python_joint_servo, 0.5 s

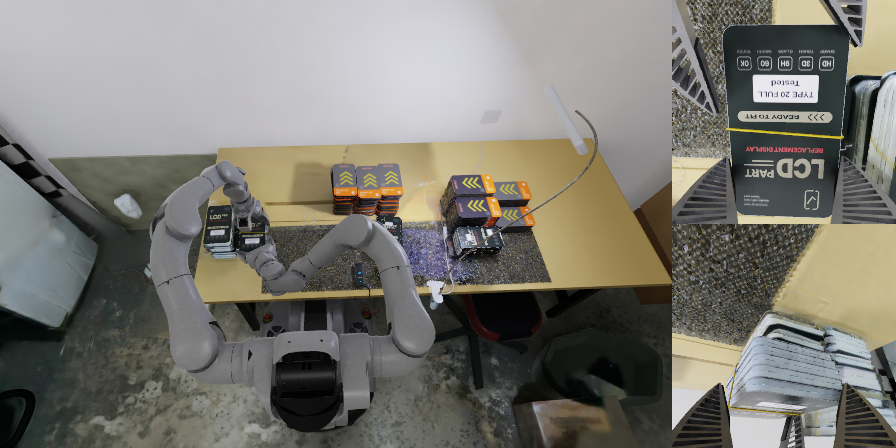R joints 12 6 -132 -104 -52 -29 57, 515 226 130, 70 36 -61, -46 89 0, 120. L joints -26 25 144 -62 16 -49 -28, 613 235 126, 15 0 -99, -4 100 0, 109. Camera -170 -43 1379, 53 -3 -85, -5 -100 1
right.servo_j([0.202, 0.113, -2.307, -1.823, -0.900, -0.513, 0.986])
right.gripper.move(0.120)
left.servo_j([-0.454, 0.434, 2.515, -1.089, 0.288, -0.858, -0.495])
left.gripper.move(0.109)

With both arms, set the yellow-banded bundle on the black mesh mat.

right.servo_j([0.205, 0.111, -2.298, -1.820, -0.890, -0.493, 0.981])
right.gripper.move(0.113)
left.gripper.move(0.070)
